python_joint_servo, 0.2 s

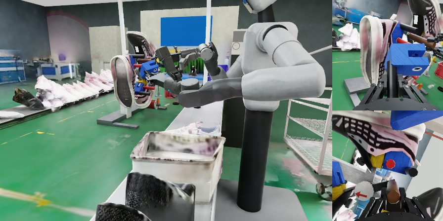R joints 35 1 -52 -110 -102 18 64, 514 91 296, 93 31 -17, 3 40 92, 21. L joints 22 63 -5 -106 -79 -10 -31, 468 273 241, 78 -61 13, -62 -74 27, 17. Camera 146 1144 328, 27 -93 -25, -96 -28 1
right.servo_j([0.616, 0.012, -0.904, -1.913, -1.779, 0.319, 1.112])
right.gripper.move(0.021)
left.servo_j([0.392, 1.103, -0.091, -1.849, -1.372, -0.176, -0.542])
left.gripper.move(0.017)

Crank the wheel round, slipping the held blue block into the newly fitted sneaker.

right.servo_j([0.534, 0.061, -0.867, -1.970, -1.677, 0.462, 0.932])
right.gripper.move(0.000)
left.servo_j([0.491, 1.098, -0.097, -1.960, -1.461, -0.076, -0.471])
left.gripper.move(0.000)
